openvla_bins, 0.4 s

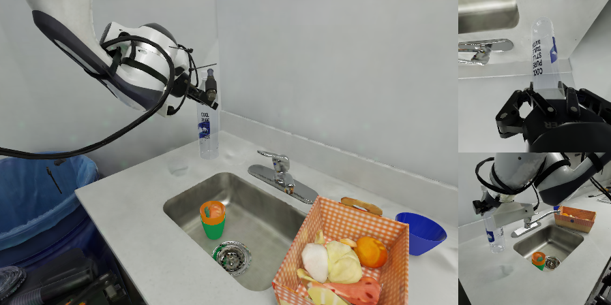R -66 -159 784, 61 29 74, -64 -37 67, 66. Camera 614, -3 -87 -49

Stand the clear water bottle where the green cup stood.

87 132 127 127 106 115 75
